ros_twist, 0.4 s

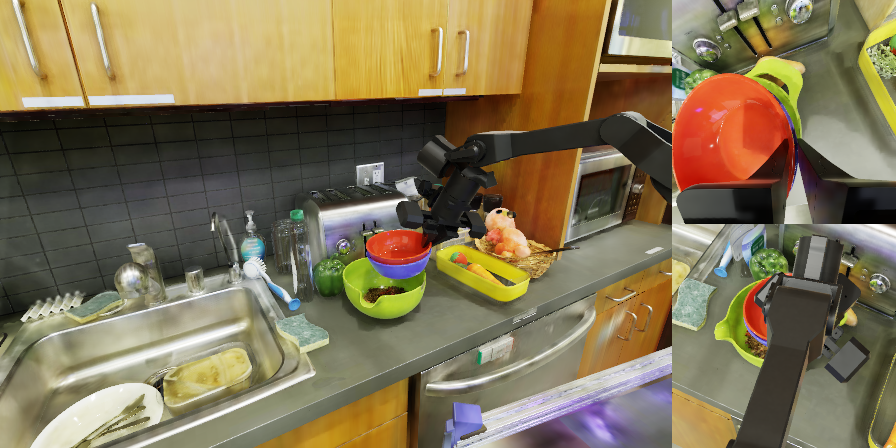R 519 114 160, 46 10 -88, -27 -93 -25, 5. Camera -8 577 452, 86 -40 -33, -44 -90 -4

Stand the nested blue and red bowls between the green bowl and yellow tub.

twist: {linear: {x: -0.038, y: -0.074, z: -0.003}, angular: {x: 0.08, y: 0.02, z: -0.25}}
gripper: {position: 0.000}
